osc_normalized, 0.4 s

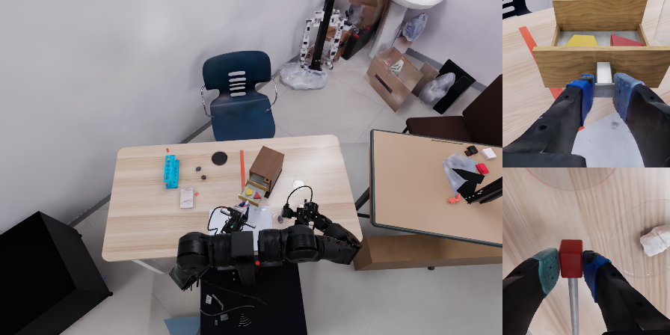R 188 -240 56, 10 9 -99, 96 -27 7, 16. L 261 -9 137, 84 -50 -21, -51 -86 0, 12. Camera -188 -4 1346, 46 -3 -89, -7 -100 -1

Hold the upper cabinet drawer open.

[-0.058, -0.028, -0.119, -0.076, 0.103, 0.075, 1.00, -0.009, 0.004, 0.001, -0.005, 0.015, 0.009, 1.00]
